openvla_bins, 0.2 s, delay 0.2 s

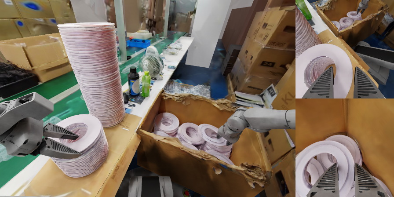R 500 280 792, 25 58 78, 63 51 -58, 51. L -248 159 404, 39 54 75, 52 54 -66, 65. Base. Camera 543, 2 -81 -59

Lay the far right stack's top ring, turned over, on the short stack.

102 104 123 126 106 125 85 136 114 120 128 133 112 141 128 128 128
